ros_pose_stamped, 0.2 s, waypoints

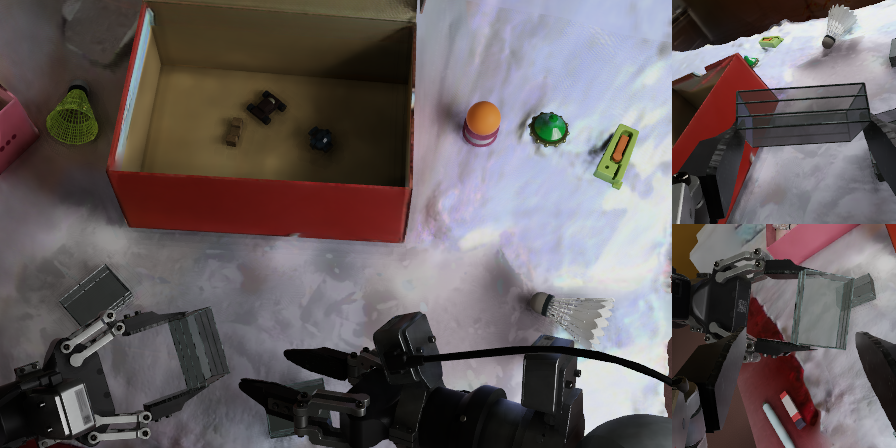R 334 -53 243, 15 92 -37, 71 -36 -61, 61. L 349 31 185, 62 -71 -33, -77 -48 -42, 61. Camera 142 -153 975, 41 10 -91, 23 -97 0
right_pose: {position: {x: 0.3340, y: -0.0535, z: 0.2428}, orientation: {x: -0.778, y: -0.285, z: -0.272, w: 0.489}}
right_gripper: {position: 0.0608}
left_pose: {position: {x: 0.3494, y: 0.0309, z: 0.1855}, orientation: {x: 0.643, y: -0.499, z: 0.570, w: 0.113}}
left_gripper: {position: 0.0615}

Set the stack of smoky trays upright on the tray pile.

right_pose: {position: {x: 0.3362, y: -0.0552, z: 0.2427}, orientation: {x: -0.774, y: -0.284, z: -0.275, w: 0.494}}
right_gripper: {position: 0.0597}
left_pose: {position: {x: 0.3412, y: 0.0155, z: 0.2093}, orientation: {x: 0.552, y: -0.543, z: 0.624, w: 0.106}}
left_gripper: {position: 0.0509}
